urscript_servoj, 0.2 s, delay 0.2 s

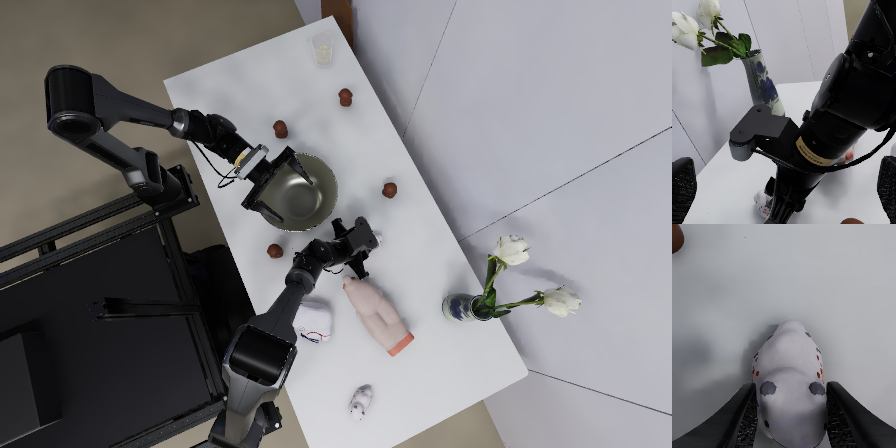R joints 42 123 -72 -69 29 99, 416 -45 42, 62 2 -78, 3 -100 -1, 35. L joints -10 88 -31 66 -62 -19, 291 79 236, 45 -88 -17, -88 -39 -27, 95. Camera 279 -163 953, 10 21 -97, 91 -41 0
servoj([0.7371, 2.1491, -1.2575, -1.2095, 0.5059, 1.7362]) # right
rq_move(165) # right
servoj([-0.1767, 1.5336, -0.5465, 1.1458, -1.0842, -0.3301]) # left
rq_move(13) # left

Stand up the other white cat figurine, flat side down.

servoj([0.7374, 2.1750, -1.2565, -1.2908, 0.5275, 1.8272]) # right
rq_move(118) # right
servoj([-0.1725, 1.5286, -0.5443, 1.1455, -1.0788, -0.3285]) # left
rq_move(10) # left
